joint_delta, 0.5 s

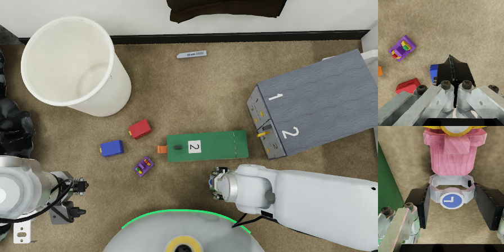R joints -12 65 -84 78 -144 32 8, 281 -17 27, 0 26 -97, -100 0 0, 48. L joints 20 -19 56 -110 57 -28 48, 266 329 190, 1 0 -100, -9 100 0, 0. Camera 306 1 860, 19 8 -98, 3 -100 -7

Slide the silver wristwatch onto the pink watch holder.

R499498495496493491498488
